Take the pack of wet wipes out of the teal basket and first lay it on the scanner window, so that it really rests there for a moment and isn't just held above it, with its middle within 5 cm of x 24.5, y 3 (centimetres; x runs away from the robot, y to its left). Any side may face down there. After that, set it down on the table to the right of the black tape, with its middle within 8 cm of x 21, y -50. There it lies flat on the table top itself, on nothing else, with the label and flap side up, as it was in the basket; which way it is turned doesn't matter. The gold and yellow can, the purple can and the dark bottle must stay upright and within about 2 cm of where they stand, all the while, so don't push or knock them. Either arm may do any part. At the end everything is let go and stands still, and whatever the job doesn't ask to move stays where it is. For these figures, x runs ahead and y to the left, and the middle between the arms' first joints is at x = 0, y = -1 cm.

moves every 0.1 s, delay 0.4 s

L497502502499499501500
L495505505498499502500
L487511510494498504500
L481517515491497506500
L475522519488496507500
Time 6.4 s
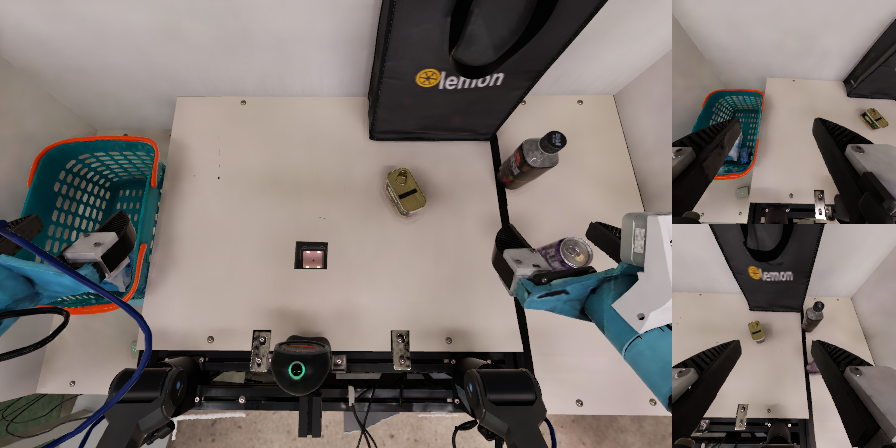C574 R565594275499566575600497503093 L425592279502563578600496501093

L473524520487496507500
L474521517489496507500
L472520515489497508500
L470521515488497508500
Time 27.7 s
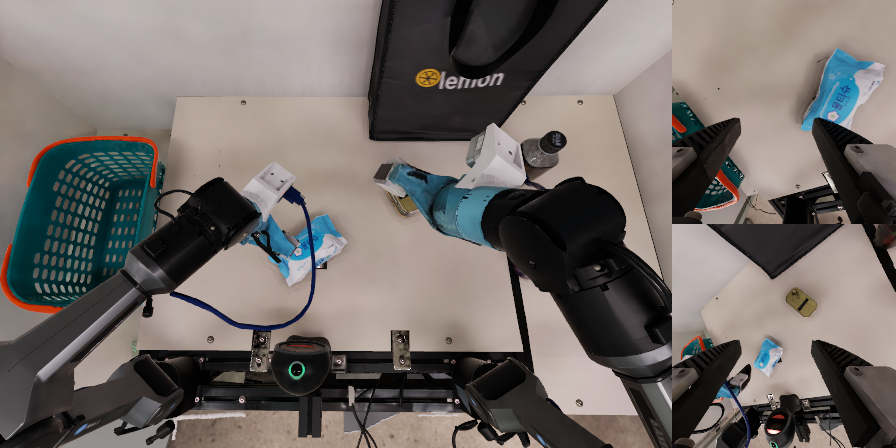C574 R528613293479588542584539461093 L464646292492597523581520444091

R477516496492507503500 L462490494503494502500
R472518493491508503500 L459490491503492502500
R467522491489510503500 L454490489503491502500
R475517493491508502500 L463491491503493502500
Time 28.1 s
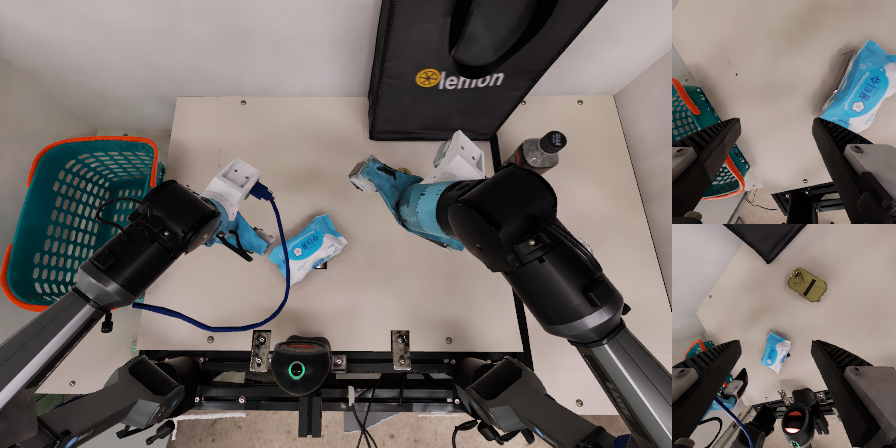C574 R520619293478591534578537450093 L452642292491596526585521452091

R476518492491508502500 L467493490502494502500
R474520489491509501500 L467494488502494502500
R469525487489511501500 L465494486503493502500
R477519489492508501500 L473495489502495502500
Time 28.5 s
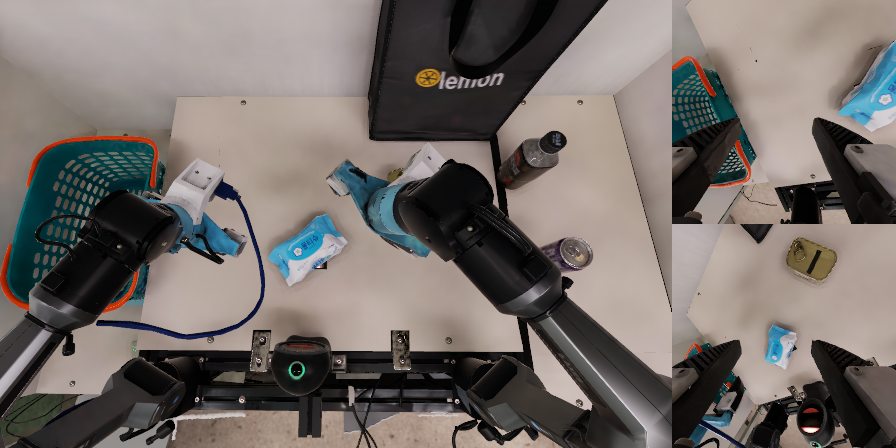C574 R512624292479594528573534441093 L443640290489595529589522460091

R479520490493507500500 L480496492501496502500
R479522490493506499500 L484496493501497502500
R478524490492507498500 L485497493501498502500
R483519491493505498500 L487497493
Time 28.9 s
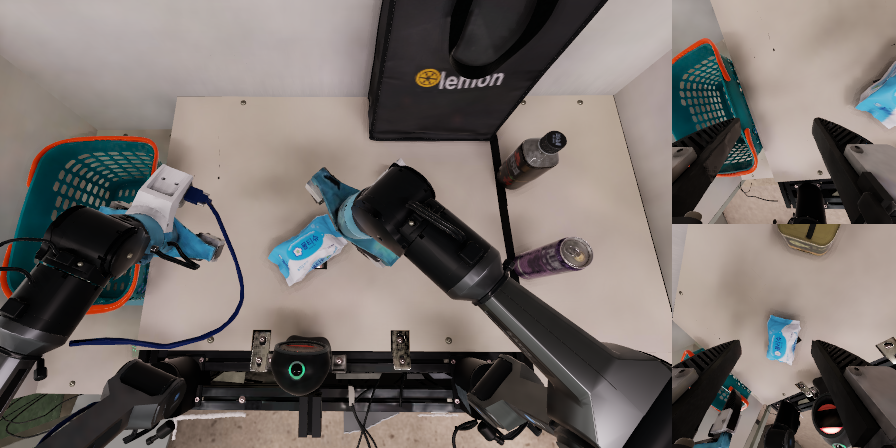C574 R502632289481596521566528430093 L432638287486594531592524469091

R487516492494504498500 L490498495
R490514493495503498500 L492498496
R492513493495503498500 L494498497
R494511493496502498500 L494498497
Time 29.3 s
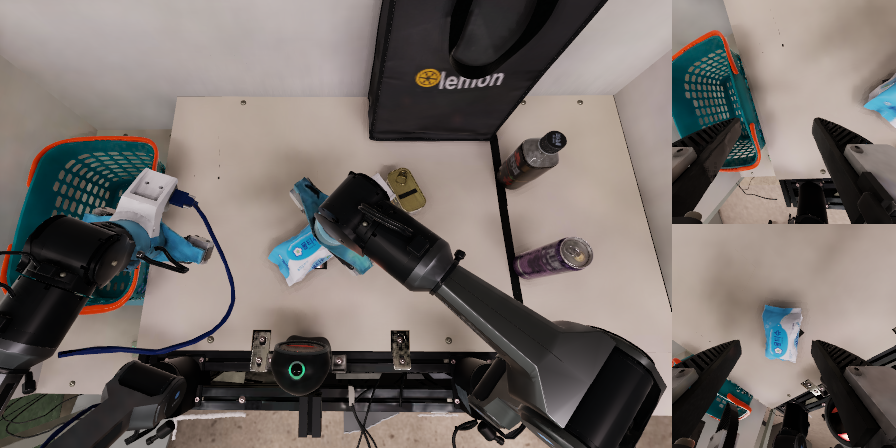C574 R495640287484598515562522424093 L428637285485594532593524472091

R495509493496502499500 L494498497
R497507494497501499500 L495499497
R497507495497501499500 L496499497
R497507496497501499500 L497500498
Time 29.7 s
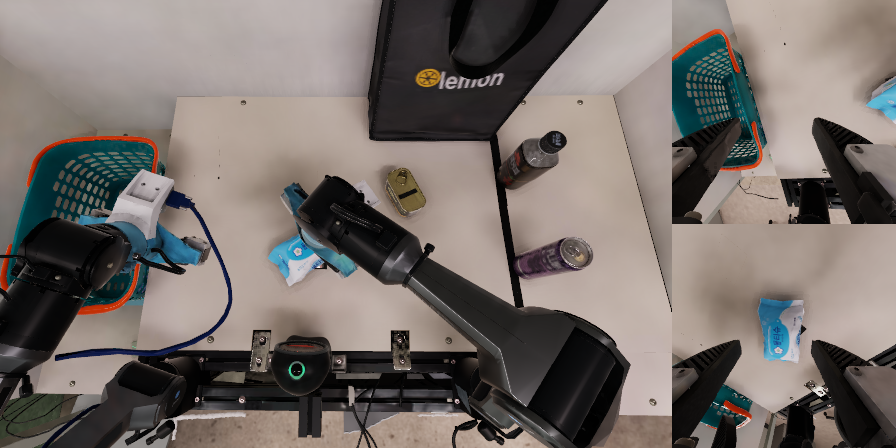C574 R491644286487598512560518422093 L427637285485594532593524472091

R497507496497501499500 L498500499
R498506496
R499503496
R499501496
